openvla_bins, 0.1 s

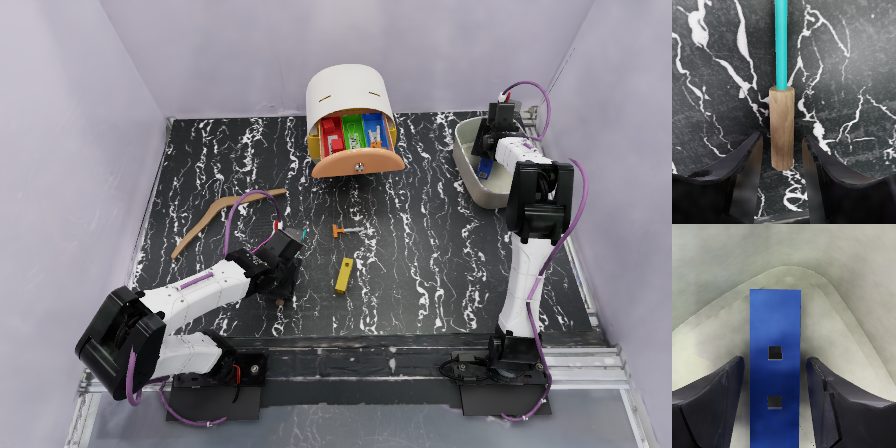R 438 -206 1168, 31 -23 92, 93 29 -24, 47. L -129 159 980, 12 13 98, 97 21 -14, 31. Camera 951, -3 -50 -86

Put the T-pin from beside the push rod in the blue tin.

128 123 119 128 128 128 131 128 124 120 128 128 128 89
